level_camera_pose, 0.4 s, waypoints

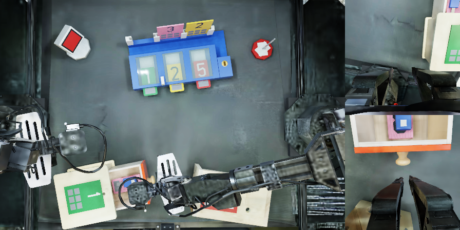R -15 775 -147, -30 95 -6, -18 1 98, 8. L -282 648 -46, 0 100 -1, 20 0 -98, 29. Camera 853, 2 100 5, 100 -2 0
R496694213470595494482501598008 L430662238500600499520500402029

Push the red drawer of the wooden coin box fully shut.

R491699212472596495482500598009 L429662238500600499520500402030
